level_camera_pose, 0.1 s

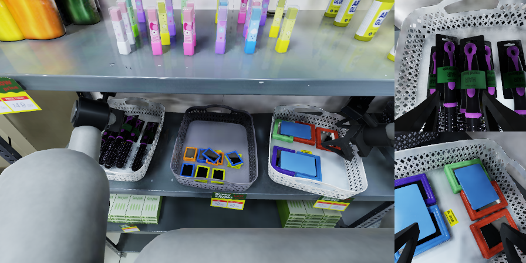R 399 418 394, -38 67 64, 69 -26 68, 86. L -276 436 479, -6 73 68, 98 18 -10, 46. Base. Camera 547, 0 72 70, 100 0 0
R600605348462567564569474568086 L431609370494573568598518490046 B500500500

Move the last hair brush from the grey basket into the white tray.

R600605348462567564569474568087 L435609369502566575599507491087
